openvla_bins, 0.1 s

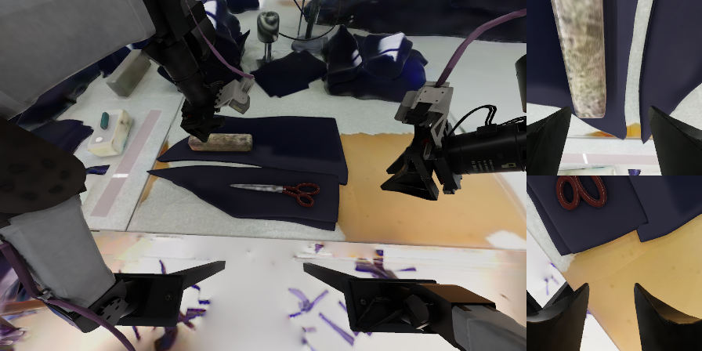R 259 3 301, -45 8 89, 59 -72 37, 43. L -159 -135 420, 19 44 88, -1 90 -44, 74. Camera 451, -1 -44 -90

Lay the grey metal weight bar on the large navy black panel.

done
